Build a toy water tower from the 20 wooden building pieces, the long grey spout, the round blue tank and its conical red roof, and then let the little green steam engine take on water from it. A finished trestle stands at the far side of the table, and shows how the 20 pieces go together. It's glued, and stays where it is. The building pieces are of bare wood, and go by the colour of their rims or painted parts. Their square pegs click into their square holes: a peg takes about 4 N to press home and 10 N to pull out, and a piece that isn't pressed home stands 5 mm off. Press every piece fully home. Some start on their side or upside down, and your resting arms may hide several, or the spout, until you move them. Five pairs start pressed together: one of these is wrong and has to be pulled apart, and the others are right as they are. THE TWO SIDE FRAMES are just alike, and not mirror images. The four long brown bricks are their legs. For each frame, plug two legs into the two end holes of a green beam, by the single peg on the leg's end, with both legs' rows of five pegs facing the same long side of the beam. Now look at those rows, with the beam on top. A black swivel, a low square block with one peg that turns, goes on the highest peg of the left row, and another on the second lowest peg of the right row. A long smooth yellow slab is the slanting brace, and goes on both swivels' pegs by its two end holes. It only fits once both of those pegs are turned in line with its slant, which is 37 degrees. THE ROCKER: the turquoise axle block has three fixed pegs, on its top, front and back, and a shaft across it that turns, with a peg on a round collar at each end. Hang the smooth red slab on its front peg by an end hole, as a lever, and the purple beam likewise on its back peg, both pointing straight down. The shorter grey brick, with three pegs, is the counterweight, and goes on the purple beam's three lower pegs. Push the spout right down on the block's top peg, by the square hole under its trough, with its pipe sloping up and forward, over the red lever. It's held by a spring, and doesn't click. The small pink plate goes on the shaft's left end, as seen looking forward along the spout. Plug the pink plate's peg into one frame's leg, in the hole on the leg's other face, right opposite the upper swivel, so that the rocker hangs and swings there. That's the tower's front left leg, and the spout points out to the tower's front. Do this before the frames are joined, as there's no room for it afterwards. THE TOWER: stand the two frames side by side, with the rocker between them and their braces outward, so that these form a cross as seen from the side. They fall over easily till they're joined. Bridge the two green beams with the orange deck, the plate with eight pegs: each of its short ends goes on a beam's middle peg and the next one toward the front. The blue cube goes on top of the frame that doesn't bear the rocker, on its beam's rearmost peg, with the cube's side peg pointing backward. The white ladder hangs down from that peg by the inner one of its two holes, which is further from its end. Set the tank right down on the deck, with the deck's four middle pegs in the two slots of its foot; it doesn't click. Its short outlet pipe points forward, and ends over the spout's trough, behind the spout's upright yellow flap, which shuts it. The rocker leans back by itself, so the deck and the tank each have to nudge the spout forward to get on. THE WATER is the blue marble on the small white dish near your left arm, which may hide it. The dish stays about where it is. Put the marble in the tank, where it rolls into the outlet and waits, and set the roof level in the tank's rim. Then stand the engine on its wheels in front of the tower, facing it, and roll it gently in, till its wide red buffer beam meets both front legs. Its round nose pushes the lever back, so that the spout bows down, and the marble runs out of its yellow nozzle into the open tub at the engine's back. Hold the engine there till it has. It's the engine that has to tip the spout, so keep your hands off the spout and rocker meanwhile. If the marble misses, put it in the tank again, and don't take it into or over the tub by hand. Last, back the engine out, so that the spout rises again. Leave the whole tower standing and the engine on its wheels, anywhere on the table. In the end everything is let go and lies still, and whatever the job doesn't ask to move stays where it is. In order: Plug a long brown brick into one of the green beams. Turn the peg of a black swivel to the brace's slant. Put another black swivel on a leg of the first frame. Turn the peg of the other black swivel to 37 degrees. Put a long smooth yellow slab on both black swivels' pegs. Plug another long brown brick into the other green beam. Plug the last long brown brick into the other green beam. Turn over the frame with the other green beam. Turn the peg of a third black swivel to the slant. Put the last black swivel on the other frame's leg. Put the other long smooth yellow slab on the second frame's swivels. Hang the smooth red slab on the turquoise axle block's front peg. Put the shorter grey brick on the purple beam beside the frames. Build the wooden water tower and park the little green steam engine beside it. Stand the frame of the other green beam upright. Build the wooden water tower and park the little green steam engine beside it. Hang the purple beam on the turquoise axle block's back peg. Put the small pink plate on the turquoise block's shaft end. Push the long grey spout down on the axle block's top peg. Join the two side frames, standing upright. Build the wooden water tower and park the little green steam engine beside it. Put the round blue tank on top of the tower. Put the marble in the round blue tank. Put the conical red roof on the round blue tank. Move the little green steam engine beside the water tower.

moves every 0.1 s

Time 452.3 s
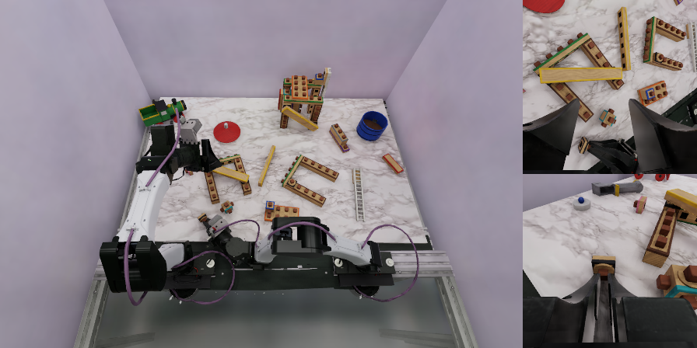C561 R455731331430503571571499570013 L465689368555558560584458464066

R524488488480503481490
R543480484476505479490
R555473482474508481490
R573473481475511482490
R586479479476513480490
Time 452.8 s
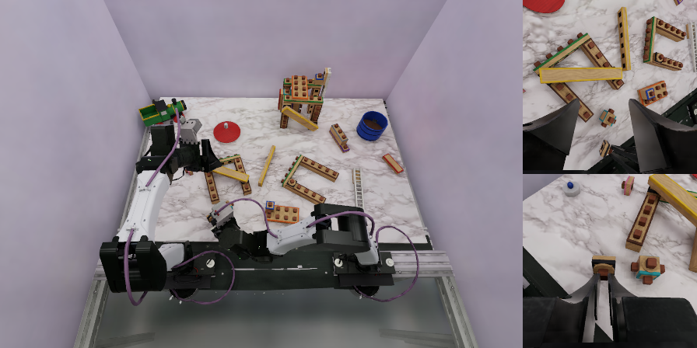C561 R468717327437533570576506565013 L465689368555558560584458464066

R600487481478515479490
R607491484481516478490
R613494488484517478490
R616496490486517477490
R615499496486518476490
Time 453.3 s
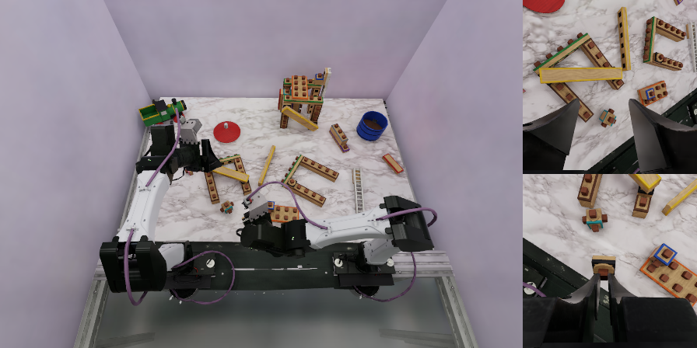C561 R500707322456558568586506551013 L465689368555558560584458464066

R614500500485518475490
R602503514481521475490
R592504526477523475490
R573507546472528477490
R553505555469529482490
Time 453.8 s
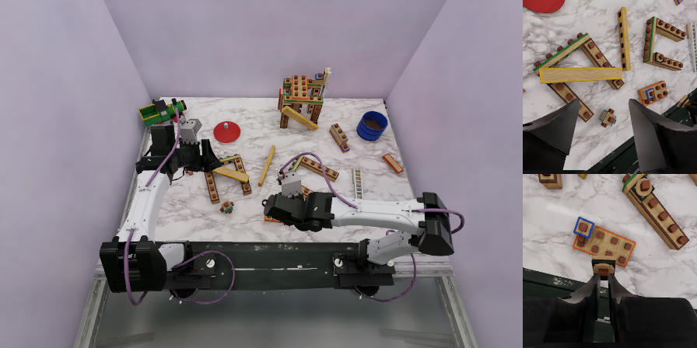C561 R529704335490580559597495522013 L465689368555558560584458464066

R544509561467528488490
R543515559465525491490
R549515553466522498490
R550510550467521503490
R555508545470520508490
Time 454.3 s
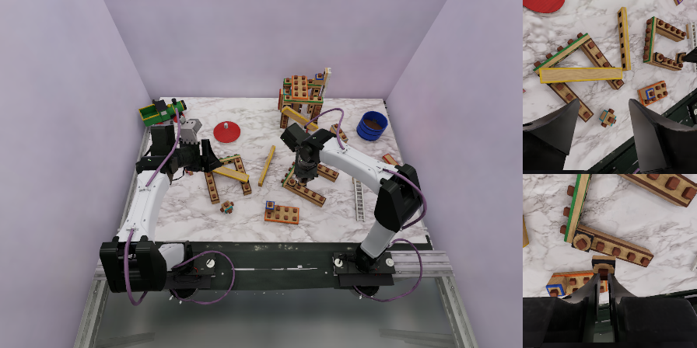C561 R546709366511596527598494481013 L465689368555558560584458464066

R557507543473520511490
R559508536478519513490
R558507532482518514490
R548508523487514512490
R538510517490511510490
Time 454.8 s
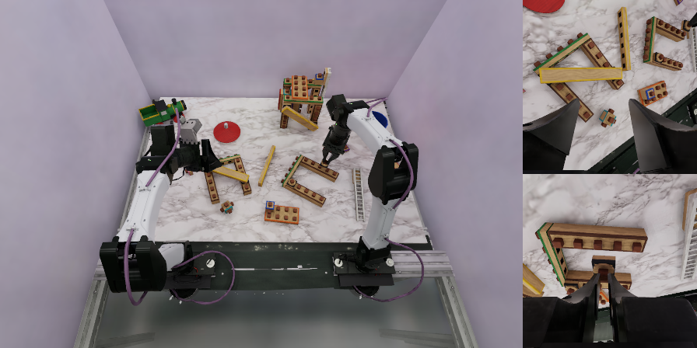C561 R572714387501600507588502452013 L465689368555558560584458464066

R520515500491504507490
R506518488491500504490
R497512484493498503490
R496509485494498502490
R497506487495498501490
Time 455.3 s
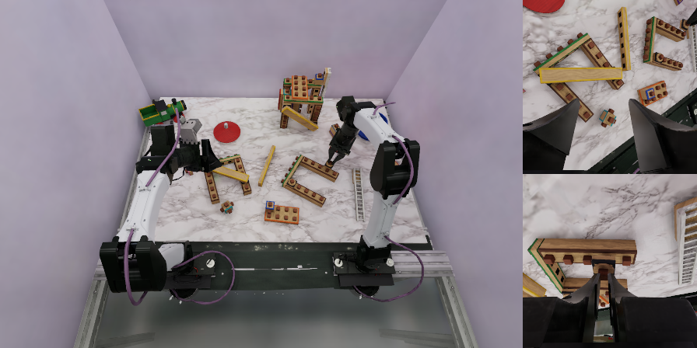C561 R576718388498600503586504448013 L465689368555558560584458464066

R498504489495498501490
R498504488495498501490
R498504488495498501490
R498504488495499500490
R499503490496499500490
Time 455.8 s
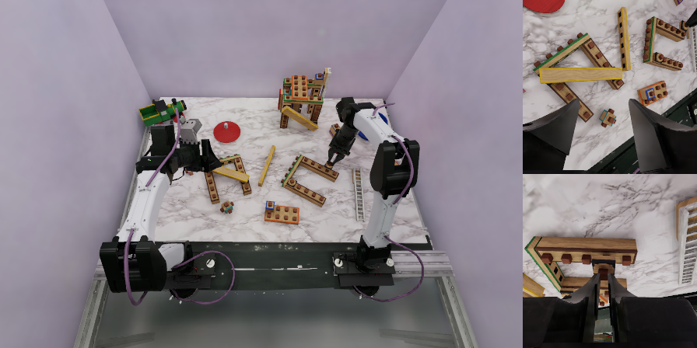C561 R576719387497600502586504449013 L465689368555558560584458464066

R499501492497499500490
R499500494
R499499496
R499499498
hold
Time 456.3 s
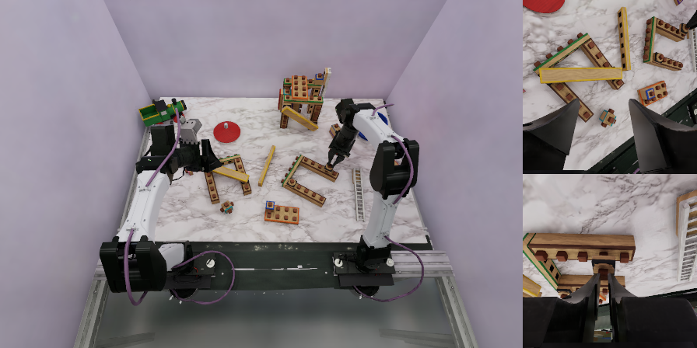C561 R575719385497600499587502450013 L465689368555558560584458464066

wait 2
R499501501
R498503500
R498503500
R499503500
R500502503
R500501503
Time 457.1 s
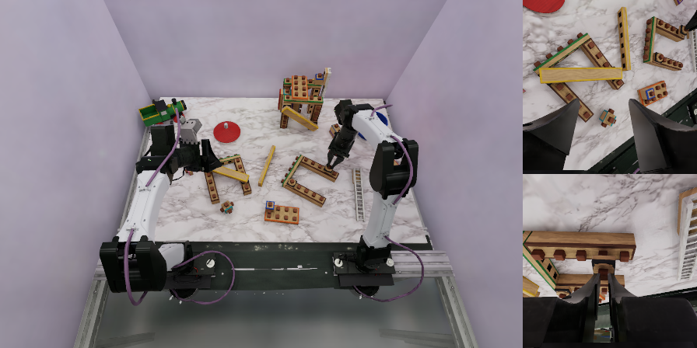C561 R575719384497600497587502450013 L465689368555558560584458464066

R500501504
R500501504
R500501504
R500501505
R500501504
R500502503
R500503501
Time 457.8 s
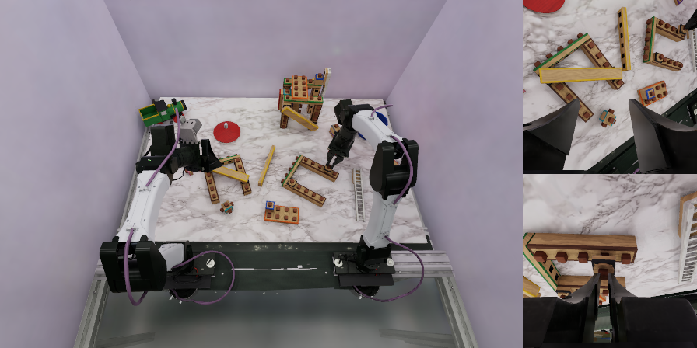C561 R575720385497600499587503450013 L465689368555558560584458464066

R501504500
R501504499
hold
hold
hold
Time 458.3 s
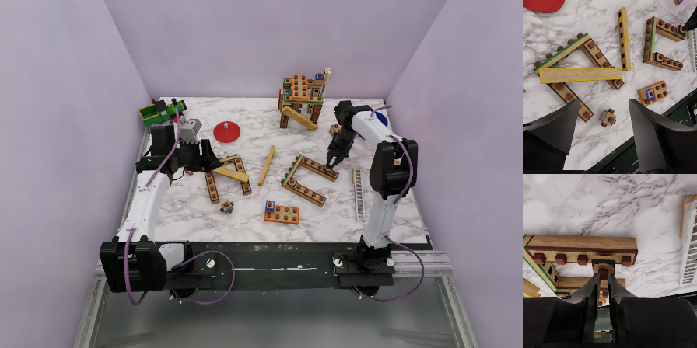C561 R575721385496600499587503450013 L465689368555558560584458464066

hold
R501506501500500499490
R502512502
R503516502499500498490
R504519501498500497490
R505523499497500496490
R506526498496500496490
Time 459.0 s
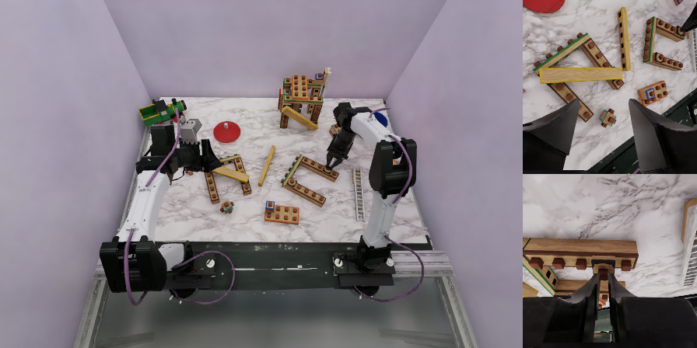C561 R575723385497600499587502451013 L465689368555558560584458464066

R505523498497500496490
R505522498497500496490
R505522497496500497490
R504522496496500497490
R503516497497500498490
R501510498498500499490
R500504499499500500490
R499498501501500500490
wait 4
R500502501500517500490
R501504502500534499490
R502504501500542499490
R503504500500544499490
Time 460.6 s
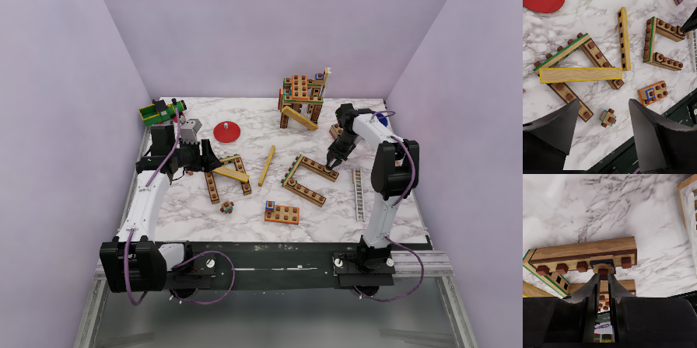C561 R575723384497600499573502431013 L465689368555558560584458464066

R502504500500540500490
R503504499499536500490
R503504498499529500490
R503504497499523500490
R502504497499516500490
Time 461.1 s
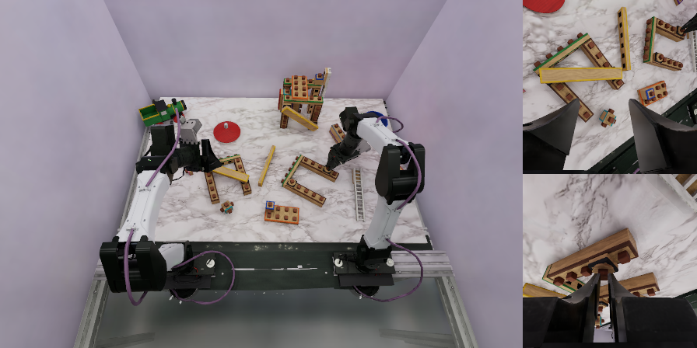C561 R575723384497600501545502411013 L465689368555558560584458464066

R502504497499510500490
R502504498498506499490
R502504498498504499490
R502504498498503499490
R502504498498503499490
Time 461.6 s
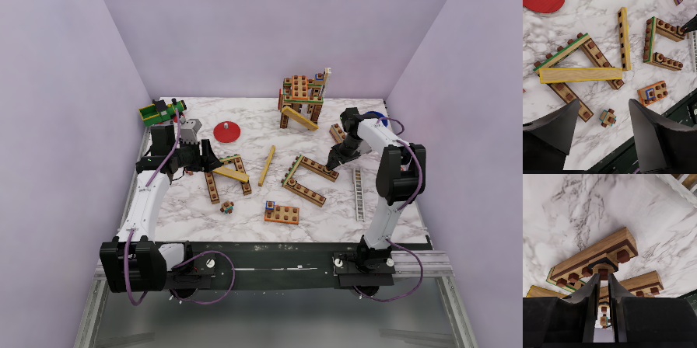C561 R576723384497600501541502409013 L465689368555558560584458464066

R502504498498503499490
R502504498
R502504498498502500536
R502504498499502500536
R502503498499502499532
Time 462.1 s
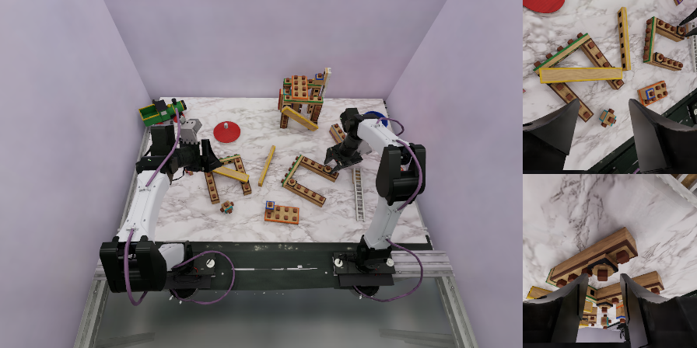C561 R576724383497600500540501408046 L465689368555558560584458464066

R502502498
hold
hold
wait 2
R502489497498500499500
R503477494497500498500
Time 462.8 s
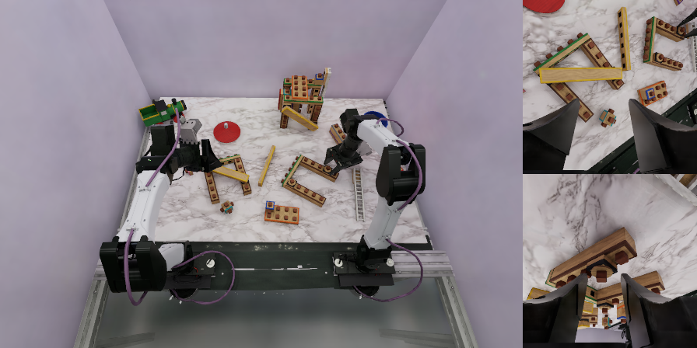C561 R576724383497600500538501408047 L465689368555558560584458464066

R492470495499496497500
R481465499502492495500
R456470493504483493500
R436475487505476492500
R423480482506470492500
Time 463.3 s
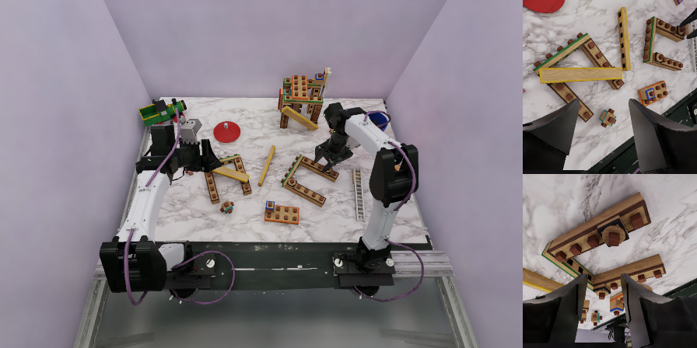C561 R561716381503600502554500416047 L465689368555558560584458464066

R421482481508468492500
R422490490509468492500
R424500497509468491500
R428512505509469491500
R432519509508471491500
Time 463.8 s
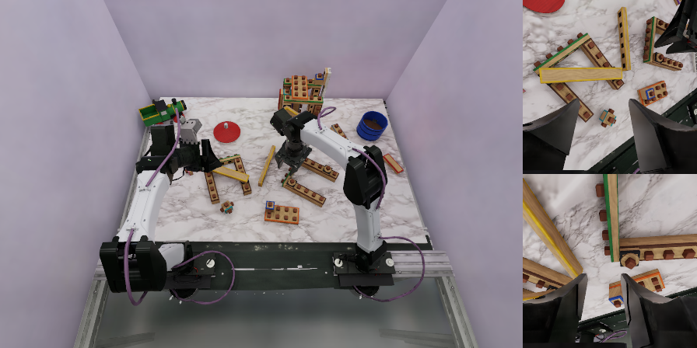C561 R528717377507599514584501445047 L465689368555558560584458464066

R444519508508475493500
R451515508508478494500
R465509504507483496500
R470503505507486498500
R483498504505491498500
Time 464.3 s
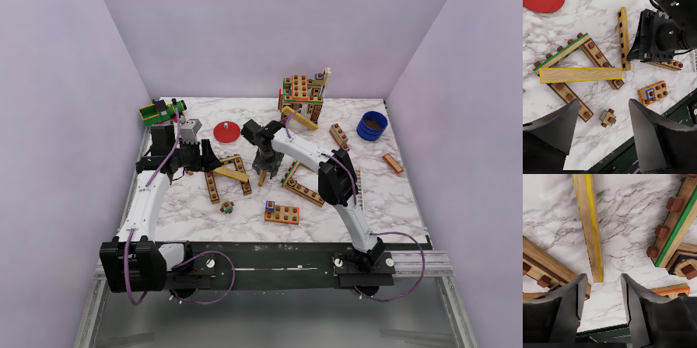C561 R511725377509598520594499465047 L465689368555558560584458464066

R491495506504494499500
R496494505503496499500
R499494504503497499500
R499493503503497499500
R499494503503497499500
